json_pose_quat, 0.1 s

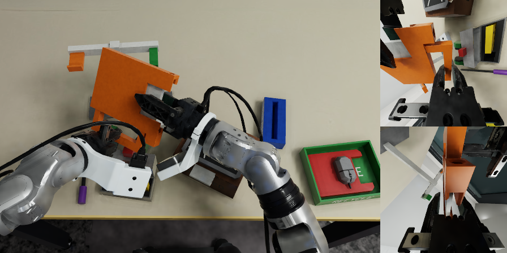R 377 60 212, 57 82 -3, -56 41 71, 35. L 330 121 148, 61 -31 -73, -66 31 -69, 15. Camera 78 -9 677, 46 -1 -89, -1 -100 0
{"right": {"position": [0.377, 0.060, 0.212], "rotation": [0.444, -0.060, 0.714, 0.538], "gripper": 0.035}, "left": {"position": [0.330, 0.121, 0.148], "rotation": [0.190, -0.496, 0.786, -0.316], "gripper": 0.015}}

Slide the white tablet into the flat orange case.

{"right": {"position": [0.385, 0.056, 0.222], "rotation": [0.415, -0.082, 0.728, 0.539], "gripper": 0.036}, "left": {"position": [0.334, 0.126, 0.149], "rotation": [0.198, -0.505, 0.779, -0.316], "gripper": 0.000}}
